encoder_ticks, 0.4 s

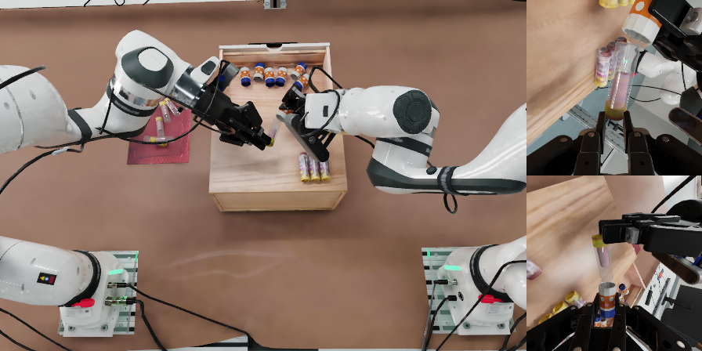R joints 33 -4 18 -142 -28 180 -62, 370 -18 290, 41 53 -74, 46 58 67, 28. L joints -11 -1 -25 -133 -75 110 12, 280 43 307, -45 -78 -43, 17 -55 82, 21. Camera -50 27 1046, 32 2 -95, -1 -100 -3
2421,1998,2251,434,1725,4094,1343,28,1923,2037,1764,537,1199,3303,2189,21

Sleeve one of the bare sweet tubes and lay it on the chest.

2421,1998,2251,434,1725,4094,1341,0,1931,2094,1770,594,1237,3267,2153,0
